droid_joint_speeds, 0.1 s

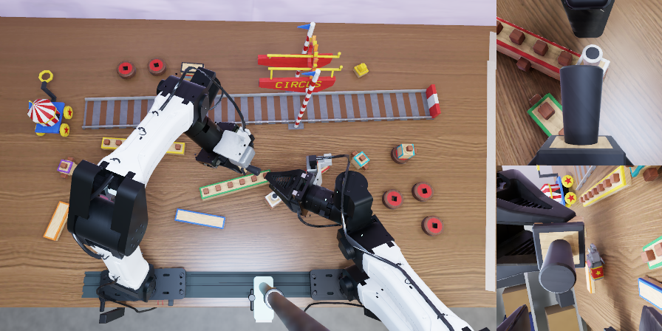R joints 20 53 14 15 -38 77, 221 -52 168, 44 84 -32, -19 -26 -95, 47. L joints -23 110 85 -73 44 101, 264 19 159, -35 -62 -70, -87 49 0, 30. Camera 40 21 912, 28 -2 -96, 0 -100 2

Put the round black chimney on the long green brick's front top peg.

[0.07, 0.20, 0.01, 0.23, 0.01, 0.04, 0.51, 0.00, 0.00, 0.00, 0.00, 0.00, 0.00, 1.00]
